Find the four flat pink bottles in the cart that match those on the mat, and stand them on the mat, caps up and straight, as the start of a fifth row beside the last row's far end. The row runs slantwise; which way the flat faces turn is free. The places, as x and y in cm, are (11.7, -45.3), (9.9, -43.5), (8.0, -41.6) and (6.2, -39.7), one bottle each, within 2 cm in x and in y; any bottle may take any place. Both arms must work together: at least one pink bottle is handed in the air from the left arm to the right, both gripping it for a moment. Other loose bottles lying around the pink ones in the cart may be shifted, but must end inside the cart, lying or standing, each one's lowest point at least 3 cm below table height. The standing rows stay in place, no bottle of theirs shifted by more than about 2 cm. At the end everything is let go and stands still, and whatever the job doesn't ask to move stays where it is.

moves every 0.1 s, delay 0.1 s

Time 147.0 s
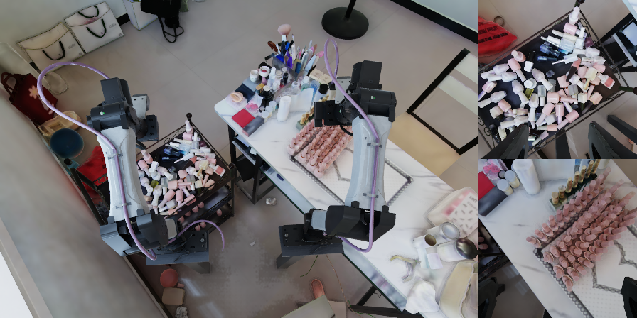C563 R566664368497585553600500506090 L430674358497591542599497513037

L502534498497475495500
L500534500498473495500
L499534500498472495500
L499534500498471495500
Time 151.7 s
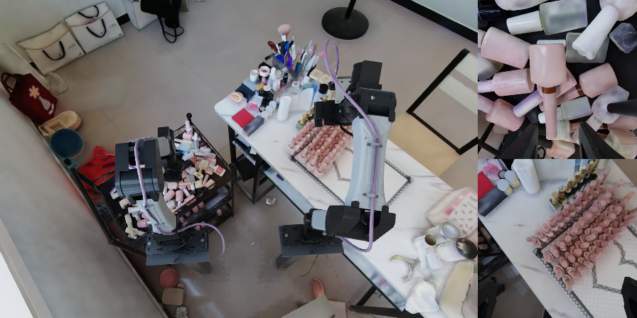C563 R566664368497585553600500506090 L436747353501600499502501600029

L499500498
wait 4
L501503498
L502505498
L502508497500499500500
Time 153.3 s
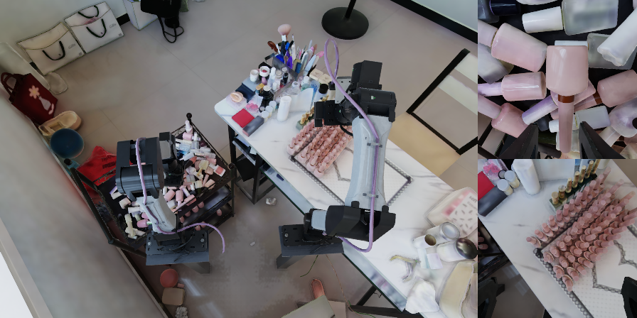C563 R566664368497585553600500506090 L436752349502600496498504600029

L502509504
L502509504
L502508504
L502509505
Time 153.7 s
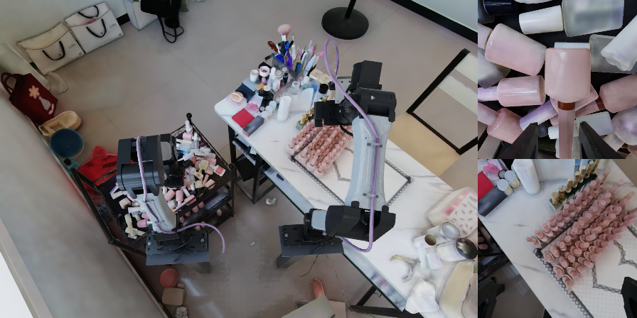C563 R566664368497585553600500506090 L436754349502600496498504600029

L502509505
L502508504
L502508504
L502509505
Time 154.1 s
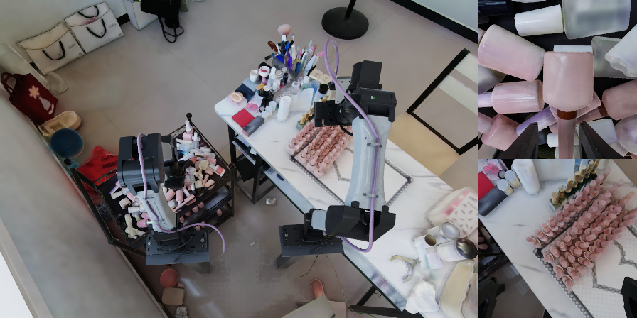C563 R566664368497585553600500506090 L436757349502600496498504600029

L502509504
L502509504
L502508504
L502506505
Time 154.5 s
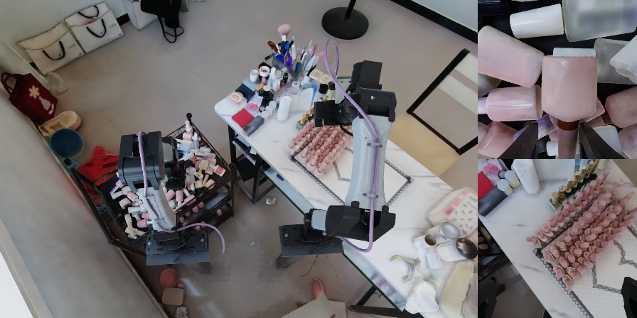C563 R566664368497585553600500506090 L436760349502600496498504600029

L502504504
L502502504
L502501503
L502501503
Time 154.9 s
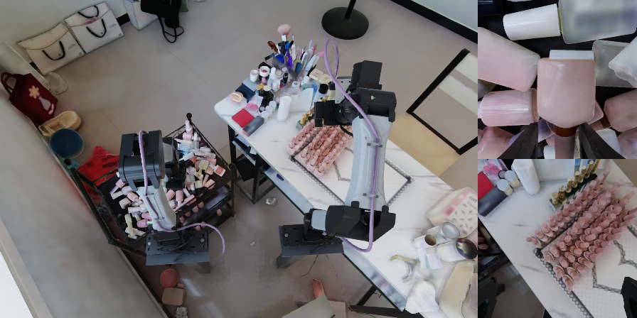C563 R566664368497585553600500506090 L436760350502600497498503600029

L502501502
L502501502
L502501502
L502501503
L502501503
L502501502
L501501502
L501501501
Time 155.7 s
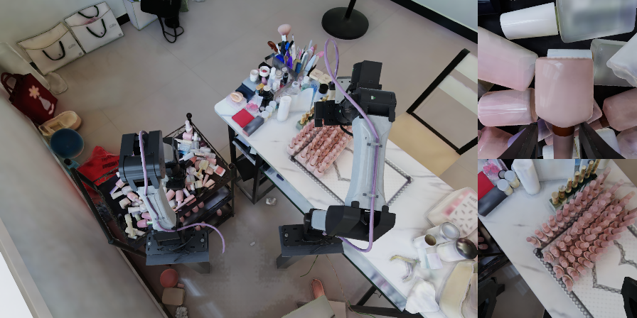C563 R566664368497585553600500506090 L436761350502600498499502600029

L501501502
L501501502
L501501502
L501501502
L501501502
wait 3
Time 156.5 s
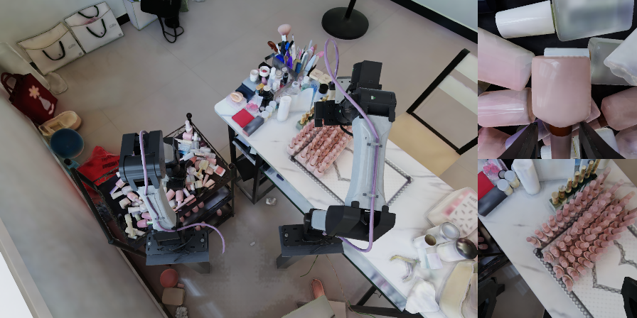C563 R566664368497585553600500506090 L437761350502600498499502600029

hold
hold
hold
R500500500500500500475 L500500499500500501471
R500500500500500500475 L500500499500500501471
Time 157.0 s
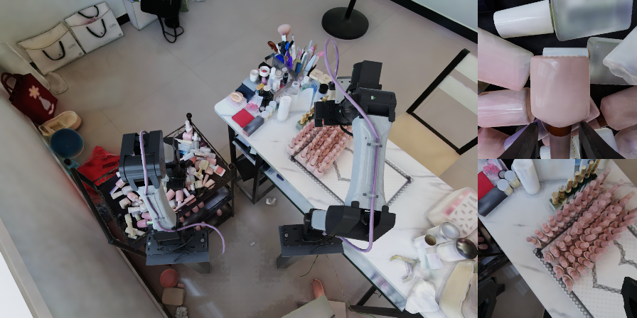C563 R566664368497585553600500506084 L437761351502600499499501600021

R500500500500500500486 L500500498500500501487
L499500498500500500488
L499500498499500500488
L499500498
L499500498
hold
L499500498
L499500498
L499495498
L499490498
R498503498501498501500 L499478498
R496505497502496501500 L499466498
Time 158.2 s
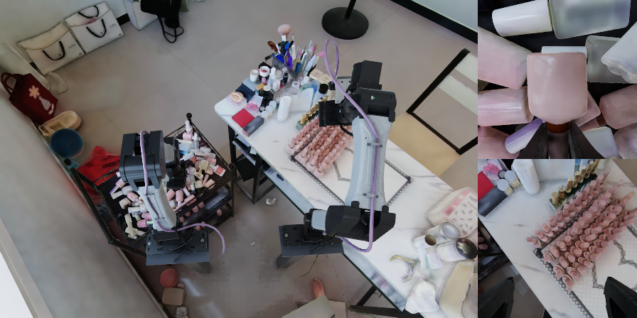C563 R566664368497585553600500506065 L437761351501600499499501600013

R492511493505491503500 L503454501500501499490
R488511490509487504500 L507448504501502498490
R488507493509488504500 L507459501499502497490
R486504495510486504500 L514461497497504495490
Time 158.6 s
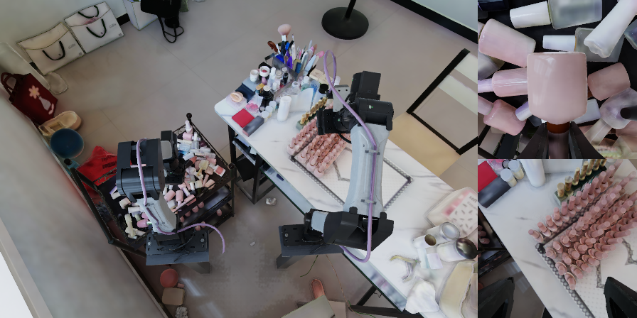C563 R565669364492585553599502511065 L438749352502600500500500600013

R485505498511485504500 L519461494495505493490
R485510496510485505500 L524457496496506491490
R484509494511484505500 L530457498497507490490
R483507495512483505500 L535460497497507489490
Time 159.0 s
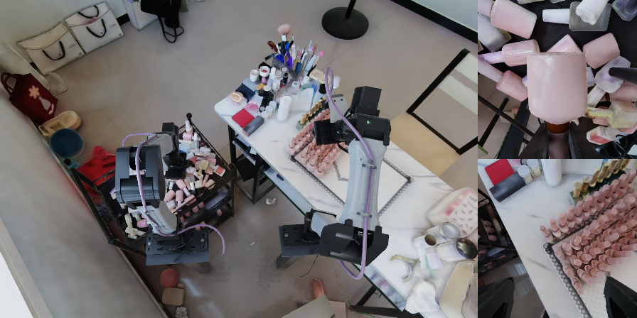C563 R562674362483581556597505523065 L443739352507600497505503600013

R483506495512483505500 L537465494496507489490
R482507495512483505500 L541469494496506489490
R482507495512483506500 L543472496496506489490
R482507494511483506500 L546474497497505488490
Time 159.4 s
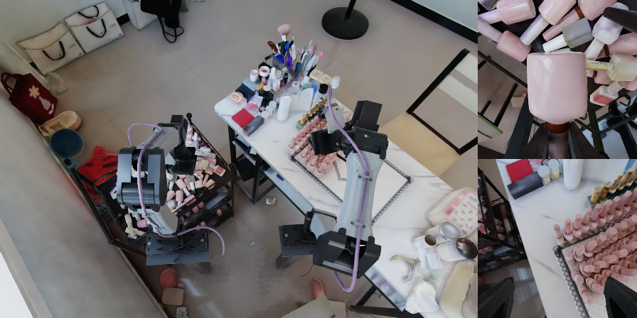C563 R559679359472576559593506536065 L454732352515599493514505599013

R485502497509487505500 L532480498498503491490
R485502496510486504500 L532482498497502491490
R484504494510486505500 L536482498496503491490
R483508491510485505500 L544480500496504489490
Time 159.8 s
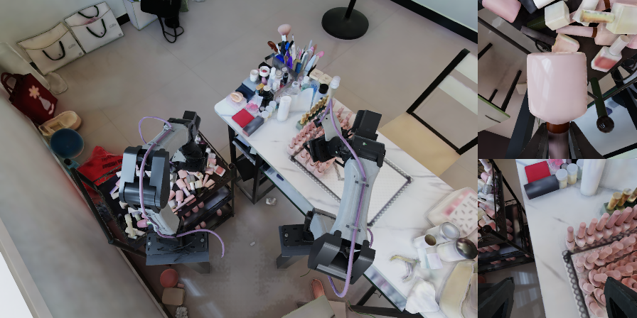C563 R556683357463571560588507546065 L465727352522597490521505598013

R486503494508487505500 L535484499497503491490
R485503494509487505500 L534485498496502491490
R485504493510486505500 L536484498496503491490
R483510490510485506500 L544481500496504489490
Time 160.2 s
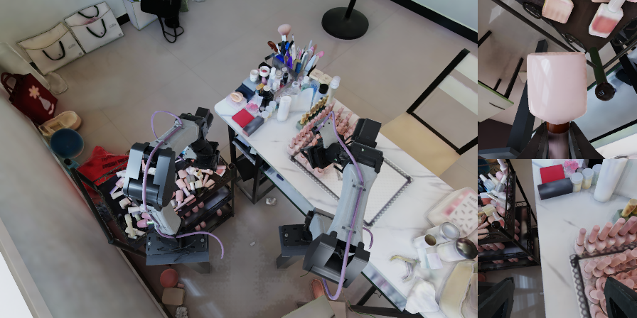C563 R554686354455566560583507556065 L477725353529595487526505596013

R485504493508487505500 L535483499497503491490
R484502494509487506500 L534483499496503490490
R482502494510486506500 L536482498496503490490
R481507491509485507500 L544481500496504489490
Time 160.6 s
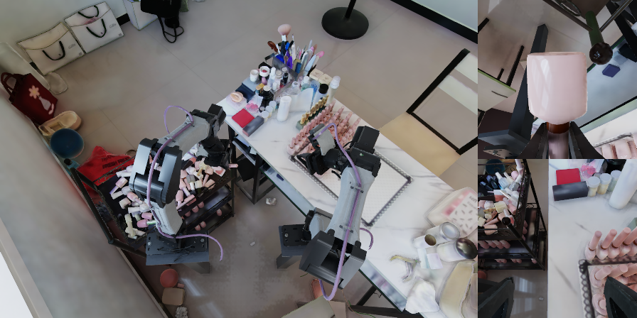C563 R551690352446561558576505565065 L488722353535592484532505595013

R484502493508488506500 L536483498496503491490
R482498496508488506500 L536482498496503490490
R479498497509487507500 L537482498495503490490
R475501496508486508500 L544479500495505489490
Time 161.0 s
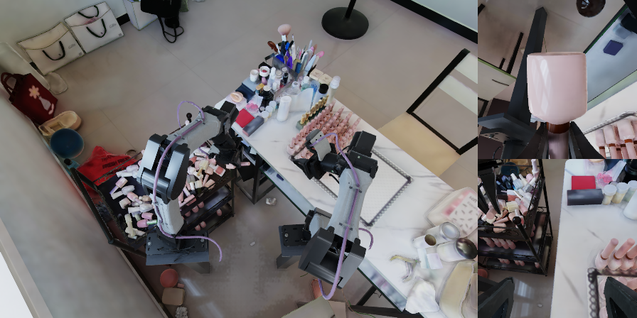C563 R548693351439556556569503573065 L499719354540589480537504593013

R479499496507489507500 L535482498496504490490
R478497498508488507500 L535482497496504490490
R476496499508487508500 L536481496495504490490
R473498499508486508500 L541480500496504489490
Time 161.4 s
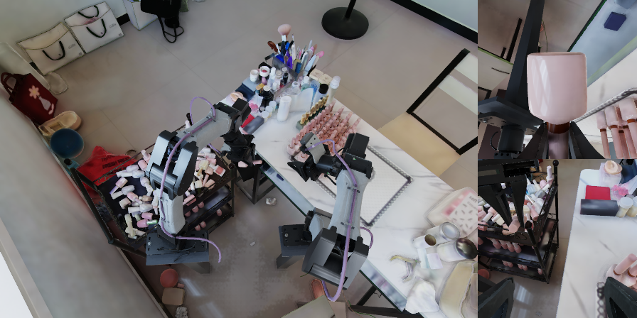C563 R542694350432551552561501580065 L510716354545586476543503590013

R471501501508487508500 L539481499496504489490
R472502502508488508500 L531483497495503491490
R478501503505491507500 L521485498496502493490
R483501506504495506500 L512487499497501494490
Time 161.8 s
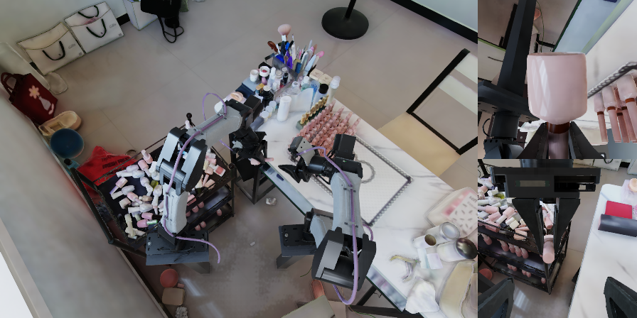C563 R535697350423546545549497587065 L520714355550582472547501588013

R486501506503497506500 L506488497497500496490
R487504504501498505500 L505489498497500496490
R489503505500499505500 L504489498498500496490
R491502505500500504500 L505489499498500496490
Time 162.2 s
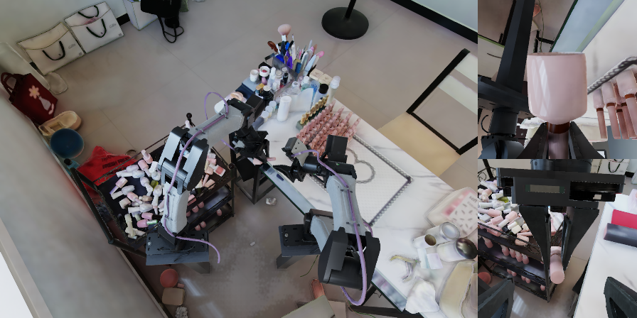C563 R531699351421543543546495589065 L522713355551581471547502588013

R494502504 L505489499498500497490
R495503503 L505489499498500497490
R495504503 L505490499498500496490
R493505503 L504491499498500496490
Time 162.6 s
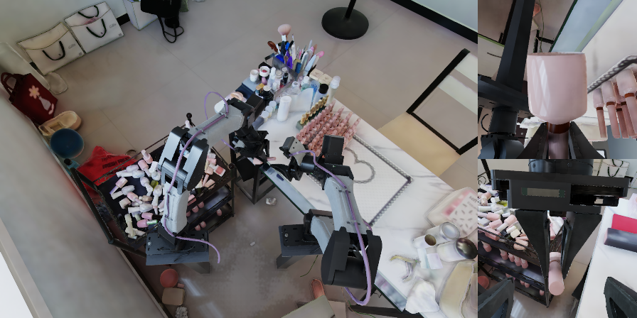C563 R529700353420540544546495589065 L522713355551581471547502588013

R495504502 L504491498498500497490
R497502501 L504491498498500497490
L504491499498500497490
L504491499498500497490
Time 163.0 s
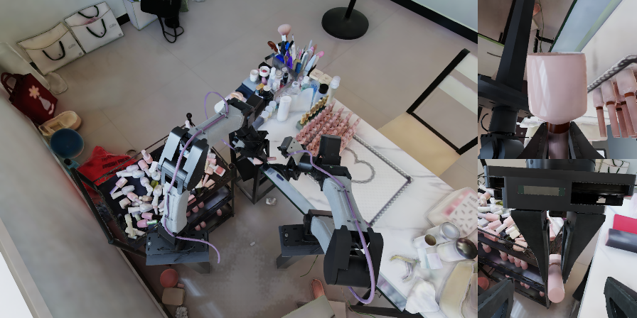C563 R528701353420540544546496589065 L522713355551581471547502588013

R498501499 L504491499498500497490
R498501498 L504491499499500497490
R498501498 L504491499499500497490
R499501498 L504492499499500497490
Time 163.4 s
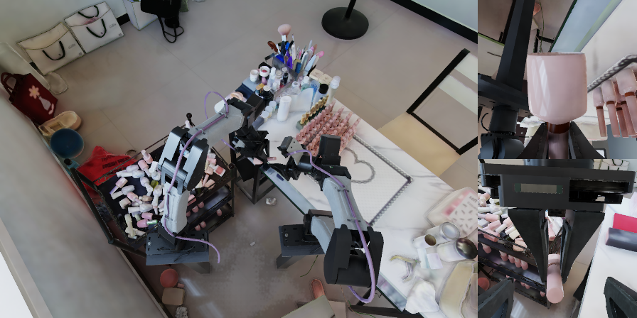C563 R528701354420540544547496588065 L522713355551581471547502588013

R499501498 L503492499499500497490
R499501498 L503492499499500497490
R499501498 L503492499499500497490
R499501498 L503492499499500497490
R499501498 L503492499
R499500498 L503493500
R499500499 L502493500
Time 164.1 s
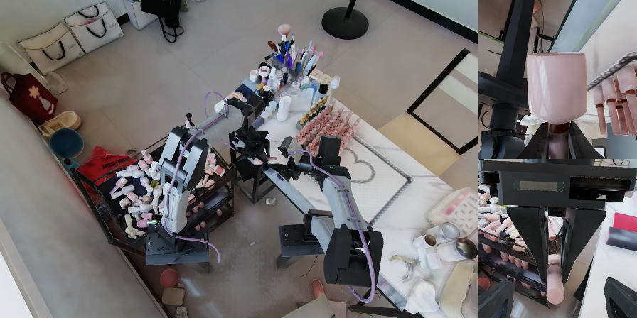C563 R528702353420540544547497588065 L522712355552580470547502588013

L502494500
L502494500
L502494500
L502494500
L502494500
L502494500
L501495500
L501496500
L500497500
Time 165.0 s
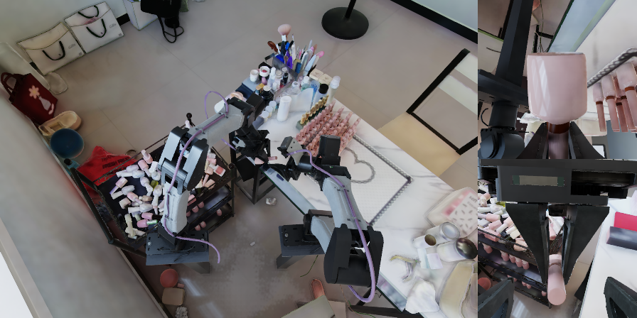C563 R527702353420541544547497588065 L523712355553579470547502588013

L500497500
R499499499500499500460 L500497500
R499500499500499500460 L500497501
R500500500500500500460 L500497501
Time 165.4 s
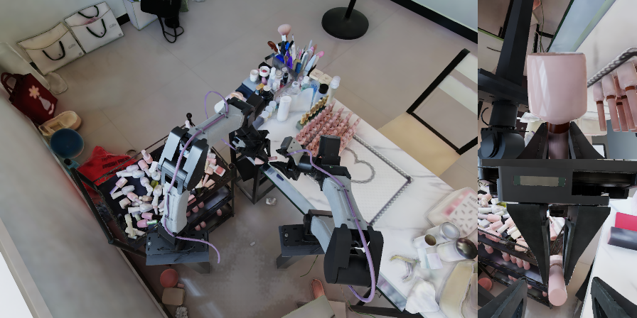C563 R527702353419540543546498589035 L523711354553579470547502588013

R500499500501500500475 L500497501
R500499500501500500487
R500499500501500500490
R500499500501500499490
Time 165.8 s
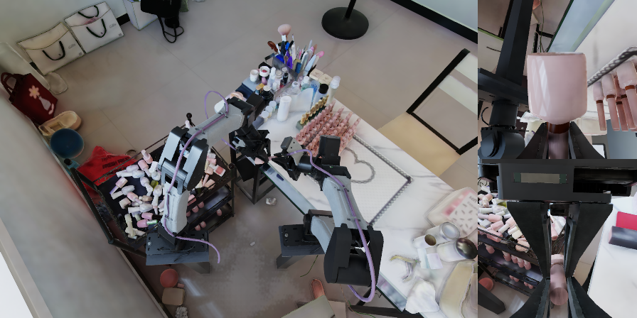C563 R527702353419540543546499589011 L523711354553579470547502588013

R500499500501500499490
hold
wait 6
L500499501501500500514
L500499501501500500514
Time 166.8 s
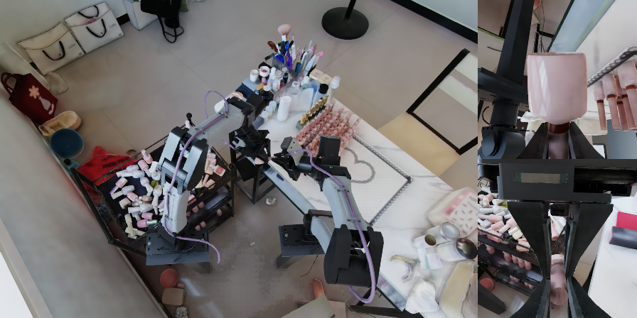C563 R527702353419540543546499589011 L523711354553579469547502588013

L497494503502503500512
R501499502 L493491504503506501500
R505494501499503500490 L486491504505510502500
R508488500498505500490 L478497503506514504500
